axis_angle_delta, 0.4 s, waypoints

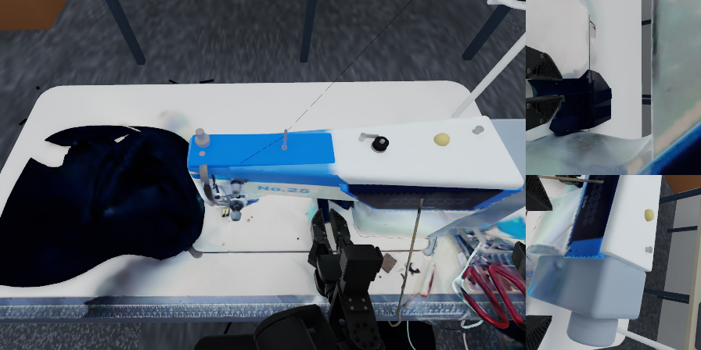R 269 -337 203, 79 20 -58, 27 -96 3, 108. L 348 -86 30, 92 -1 -38, -1 -100 -1, 21. Camera 157 39 571, 47 1 -88, -1 -100 -1

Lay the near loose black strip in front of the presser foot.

left position: 0.1 0.0 0.2; rotation: -0.71 -0.69 0.15 0.6; gripper: 1.3
